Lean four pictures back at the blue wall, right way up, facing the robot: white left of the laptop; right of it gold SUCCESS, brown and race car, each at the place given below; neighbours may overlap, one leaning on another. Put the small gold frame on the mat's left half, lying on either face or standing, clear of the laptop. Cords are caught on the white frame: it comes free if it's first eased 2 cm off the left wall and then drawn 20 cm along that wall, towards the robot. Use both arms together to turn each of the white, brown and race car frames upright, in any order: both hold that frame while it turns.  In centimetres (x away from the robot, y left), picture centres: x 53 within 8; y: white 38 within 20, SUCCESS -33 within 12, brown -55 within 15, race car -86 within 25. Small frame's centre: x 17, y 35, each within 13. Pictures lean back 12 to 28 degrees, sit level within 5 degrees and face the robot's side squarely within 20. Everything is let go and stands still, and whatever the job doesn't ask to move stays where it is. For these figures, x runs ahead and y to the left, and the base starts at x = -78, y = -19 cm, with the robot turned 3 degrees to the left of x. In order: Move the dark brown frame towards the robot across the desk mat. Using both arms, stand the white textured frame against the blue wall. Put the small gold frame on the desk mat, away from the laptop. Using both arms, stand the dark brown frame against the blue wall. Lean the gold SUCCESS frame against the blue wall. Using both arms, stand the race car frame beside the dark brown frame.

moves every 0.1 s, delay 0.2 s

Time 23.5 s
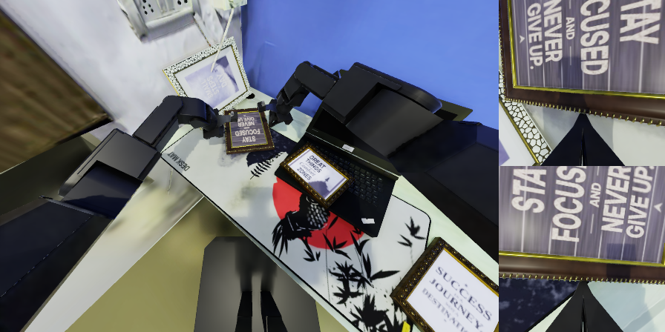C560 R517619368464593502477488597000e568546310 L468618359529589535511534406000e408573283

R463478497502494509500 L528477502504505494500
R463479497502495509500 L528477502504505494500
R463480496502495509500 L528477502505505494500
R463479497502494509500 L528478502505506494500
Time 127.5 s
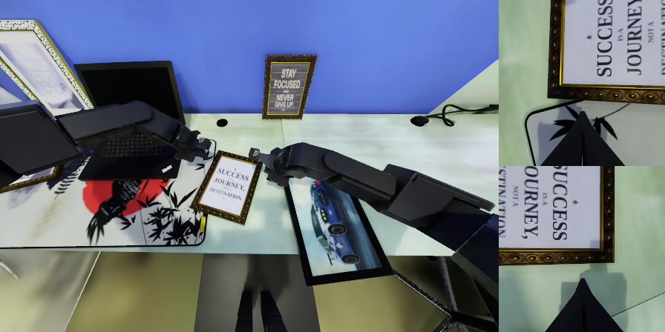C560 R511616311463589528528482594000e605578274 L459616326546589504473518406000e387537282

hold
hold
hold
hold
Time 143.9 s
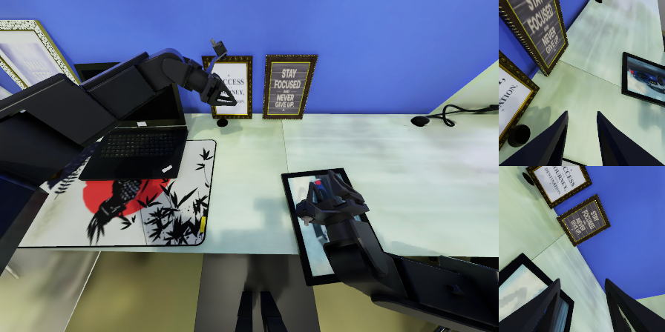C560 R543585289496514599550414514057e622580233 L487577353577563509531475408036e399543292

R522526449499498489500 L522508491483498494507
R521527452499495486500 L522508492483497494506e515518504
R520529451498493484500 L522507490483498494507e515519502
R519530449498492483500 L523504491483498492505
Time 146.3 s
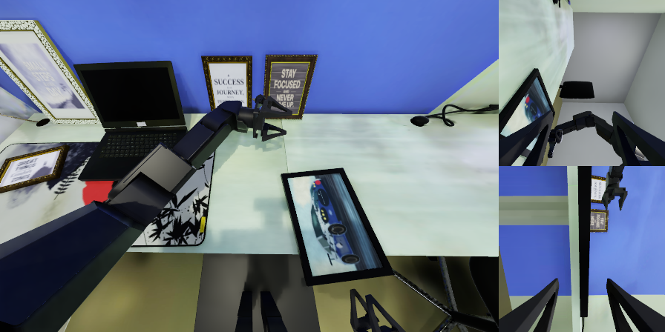C560 R567623229479500598501400500059e623567187 L527580332598500480500400500072e427583283

L503499499
L503500499
L502500499
hold
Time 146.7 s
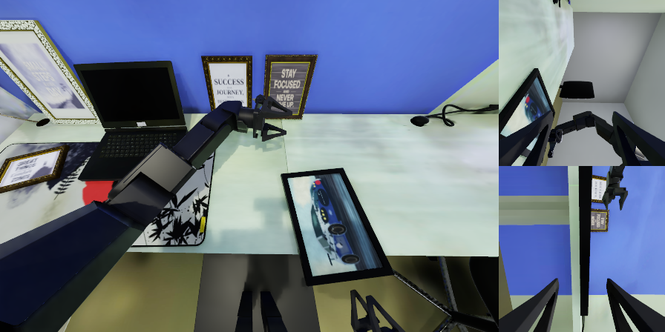C560 R568624229479500598500400500059e623566187 L527580332598500480500400500072e428583283

hold
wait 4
R498500508
R496500515501501499500
R493496522
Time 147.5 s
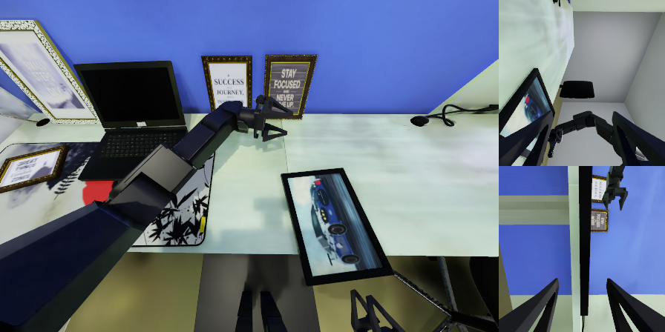C560 R568624229480501598500400501059e623567187 L527580332598500479500400500072e428583283

R492494527503500502500
R492492523504499503500
R493493518503499502488
R494495517502498501488
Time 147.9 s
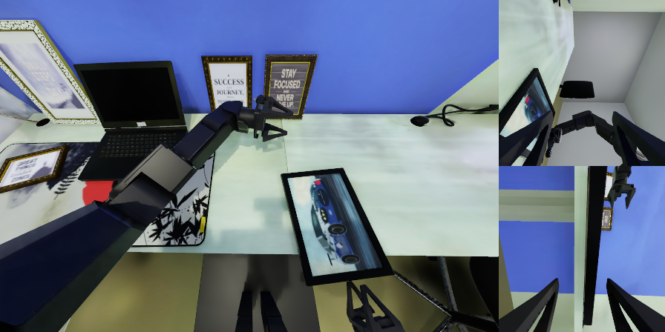C560 R567625234482502598498400501059e623568188 L527580332598500479500400500072e428583283

R494493518503498502494
R496493517503499501500
R497494514502498501494
R496493514502498501494
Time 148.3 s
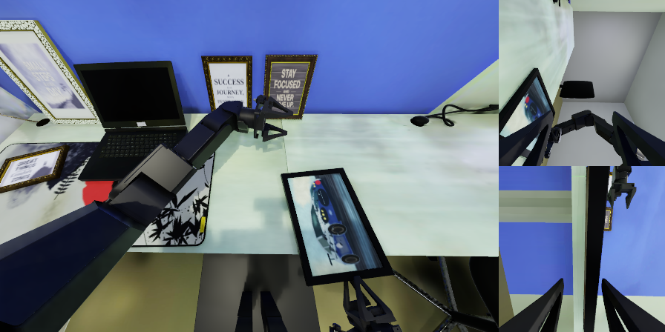C560 R566625239483501598499400501047e623569190 L527580332598500479500400500072e428583283

R497493516503498501500
R497493516503498501500
R498494512502498501460
R498493509502498501460
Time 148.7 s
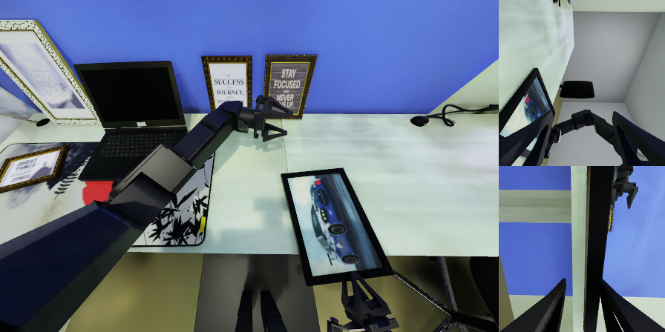C560 R565626241482501598499400501041e624570192 L527580332598500479500400500072e428583283

R499497507501499500475
R500501504501499498486
R500501504501499498486
R500501504501498499486
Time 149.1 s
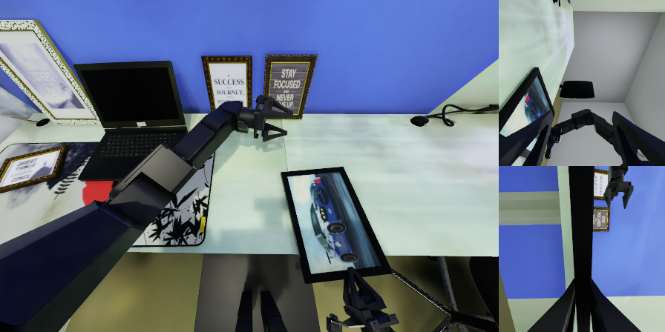C560 R564623243482499598502400500015e624570193 L527580332598500479500400500072e428583283

R500501504
R500502504
R500502504
R500502504
R501502504
R501501504
R500502504
R500502504
R500492504
R501483504
R504471509501502499490 Le510510493
R506462513501506501490 Le512513491
R509461525502511503490 L501494500498499496500
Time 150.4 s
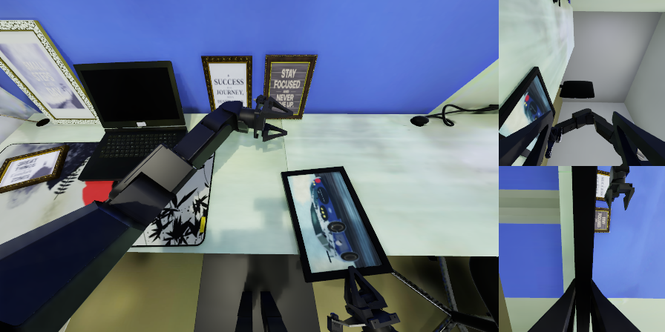C560 R565621243482501598498400501015e625568193 L527580332598502479502400499072e428584283

R510462533504513503490 L499504498
R506470526505508503490 L498503499
R503471526505507503490 L498502499e508509492
R506473531503511502490 L498502500e509510492
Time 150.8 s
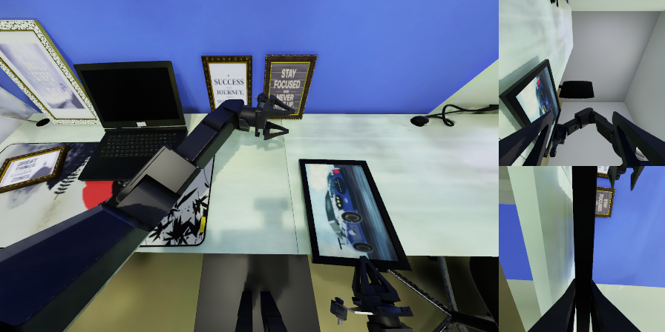C560 R570612251500502600498400502015e628563193 L528579332598500479499400499072e431586282

R505470531505510503490 L502495499
R498468535506507504490 L503498500
R497470542506509503490e493513502 L501502500
R496467543508509503490e490517501 L500504501
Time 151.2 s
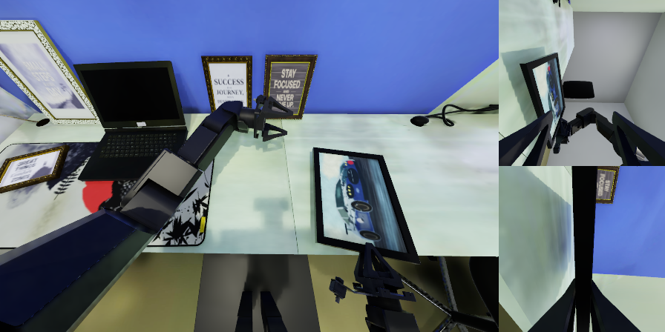C560 R573609258513507599496400507015e628564193 L527580332598500479500400500072e432588280

R492467542508509505490 L500508501
R491470543507507503490 L501511501
R491469542509507503490 L501514501
R490468541509507504490 L501518501
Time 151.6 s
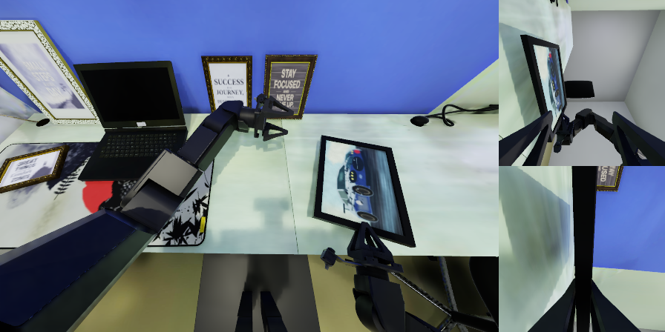C560 R572605270525506597496400507015e624569193 L528579332598499479499400498072e432588280

R489471541507507503490 L501519501
R490469540508505503490 L501518501498500502500
R490468540508505504490e477529518 L501518501
R489470540507506502490e473531521 L501518501
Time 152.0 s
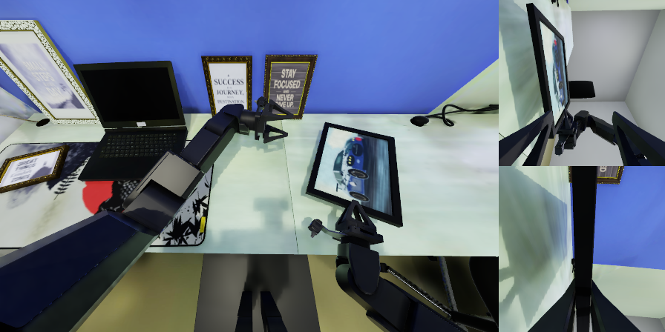C560 R569601283534505594496400507015e617580197 L528582332598499479498400498072e433589280

R489471537508506503490 L501518501498500502500
R489468538508505503490 L501520500498500502500
R491470539507506502490 L501521501498499502500
R493472528508503503490 L501518500497499502500
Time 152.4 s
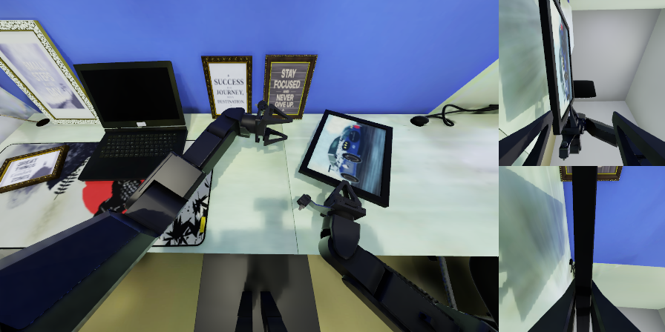C560 R564598297542505590496400507015e607592205 L529586332598499479498400497072e434589279

R496476521507502501490 L508513498497500502500
R498483518504503499490e485511513 L516509497
R498481517506502501490e486509511 L525507495
R500481511506501501490 L526506494
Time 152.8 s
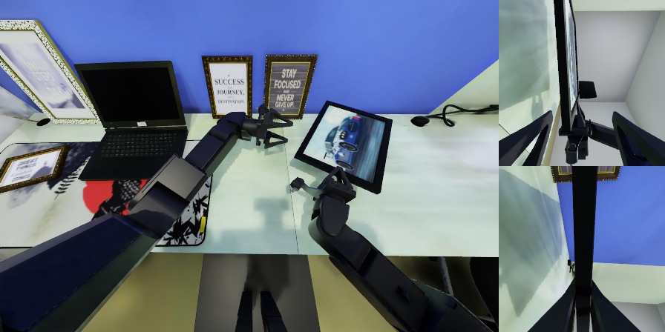C560 R561595304546504589498400506015e601597211 L530589332598499479499400499072e436590279

R503484506505500499490 L519507496
R503483506506500499490 L514508498
R501484506506500499490 L514509497
R500483506505499499490 L517507495
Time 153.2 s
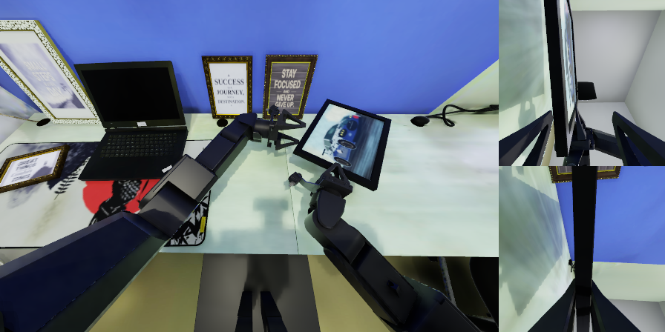C560 R561595306548505588501400505015e597599212 L539588330598498479498400499072e442591279

R500485505504499500490 L514506496
R500488502503500500490 L506508500
R500494500 L504509501499499503482
R500497500 L506508500499500503482
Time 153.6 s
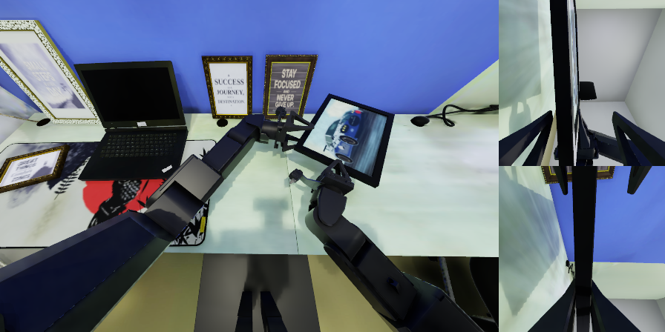C560 R561591307547502588500400502015e597600213 L544588328598498478498400499072e445591280

R500498500 L508506499499501502492
R501498500 L508506499
L505508500
Re497501496 L502507501499499502460
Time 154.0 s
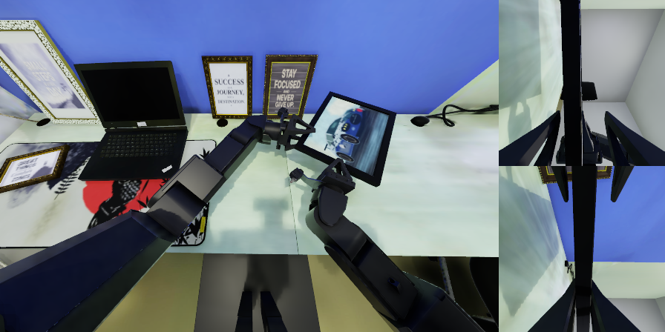C560 R561591308547501588500400501015e597600213 L547589327598499478499400499054e446591280

Re496501496 L501507502499499502460e499498502
L500506502500500502460e499498503
R501502499 L498507500500501502481
R500503500 L497505502500501502486
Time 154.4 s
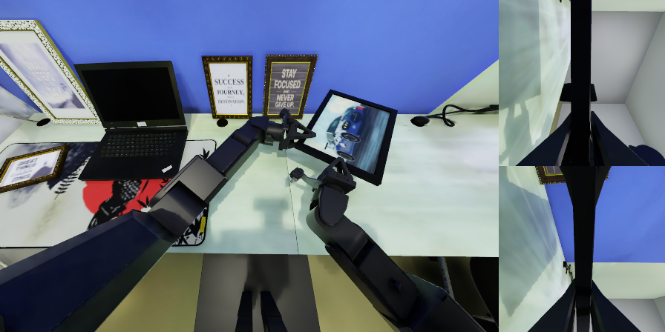C560 R561590308547500588499400500015e597599213 L548589327598499480499400500017e447591280

R500503499 L498505502500500501486
R501503499 L499504502500500501486
R501502499 L499504501
L499503501
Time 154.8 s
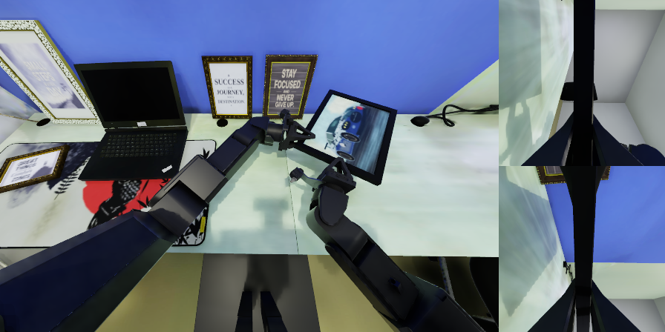C560 R561590308547500588499400501015e597600213 L548590327598499479499400500015e447591280

L499502501
L499502501
L499502501
L499502501
L499502501
L499502501
R499499501502500503490 L497498502501499503490
R498499502504499506490 L496495503503499506490
R495497503506499510490 L492489503506499510490
R492497504507498512490 L489486505508498512490
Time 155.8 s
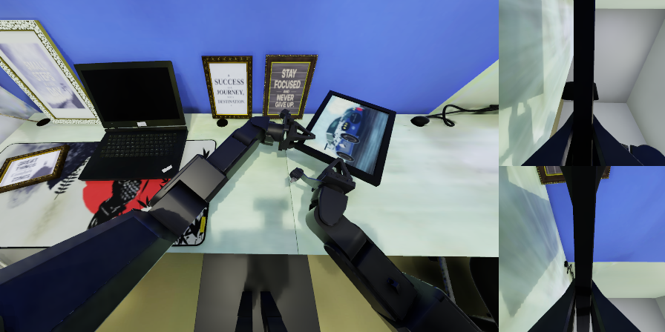C560 R561590308547500588503400498015e596600212 L548590327598504478503400499015e446590282

R490496505508498514490 L488483505510498514490
R490496505508498515490 L488482505510498515490
R490495506509498515490 L488481505511499515490
R490496507509498515490 L489481505511498515490
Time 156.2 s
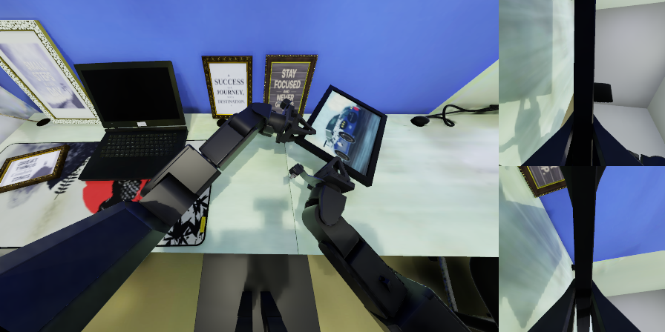C560 R558590309546499589522403488015e592602212 L546584328595525481523403489015e442584287

R490496508509498515490 L489481506511498515490
R489495509509498515490 L489481505511498514490
R489495510509497515490 L490482505511498515490
R489495509509497515490 L491482505511498515490
